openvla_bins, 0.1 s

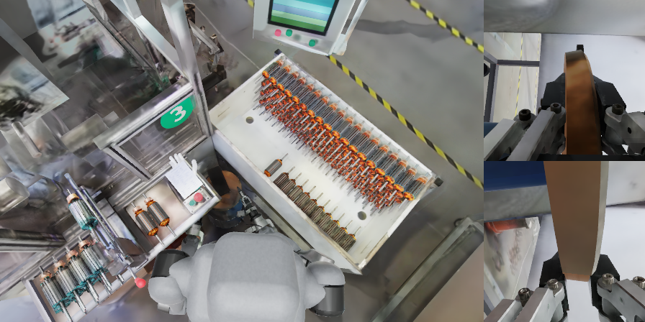R -20 153 1444, -51 -81 29, 0 -34 -94, 18. L -205 159 1439, 18 -93 33, 0 -34 -94, 20. Camera 1475, 1 -33 -94

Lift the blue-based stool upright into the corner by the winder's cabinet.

126 125 129 128 128 128 0 126 126 129 128 128 128 0
